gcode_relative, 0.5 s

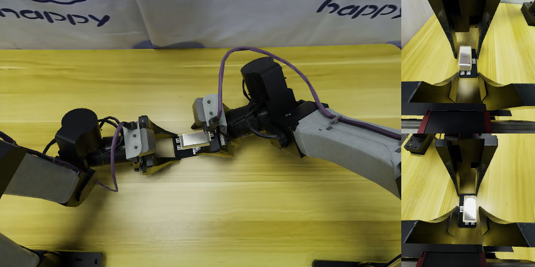R 270 27 36, -20 90 -39, 98 21 -2, 54. L 255 80 18, 19 -95 -24, -98 -19 0, 50. Camera 143 11 629, 23 2 -97, 3 -100 -1

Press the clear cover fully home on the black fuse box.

T1 G91 G1 X4.0 Y2.3 Z21.0 A1.7 B-2.8 C0.0 S54.2
T2 G91 G1 X-2.6 Y-1.6 Z2.6 A-0.4 B0.3 C-1.2 S69.6
